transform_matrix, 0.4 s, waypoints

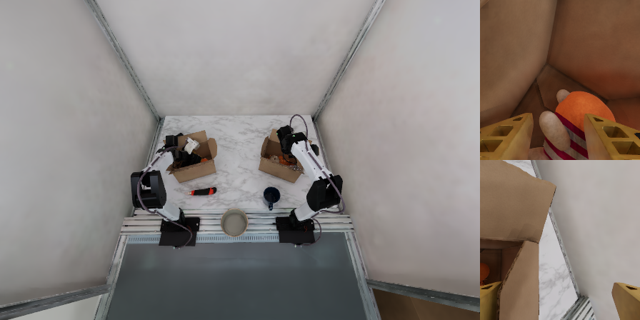R 314 -357 219, 25 -73 -63, -31 -68 66, 87. L 362 233 103, 39 -56 -73, -66 -72 20, 40. Camera -157 1 984, 49 -1 -87, -1 -100 1
right matrix: 0.915 -0.314 0.251 0.314 -0.031 -0.678 -0.734 -0.357 0.401 0.664 -0.631 0.219; gripper: 0.087
left matrix: 0.636 -0.665 0.391 0.362 -0.407 -0.720 -0.562 0.233 0.655 0.198 -0.729 0.103; gripper: 0.040

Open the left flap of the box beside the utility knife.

right matrix: 0.892 -0.325 0.313 0.292 0.027 -0.654 -0.756 -0.404 0.450 0.684 -0.574 0.233; gripper: 0.088
left matrix: 0.661 -0.655 0.365 0.363 -0.411 -0.724 -0.554 0.232 0.627 0.216 -0.748 0.087; gripper: 0.039
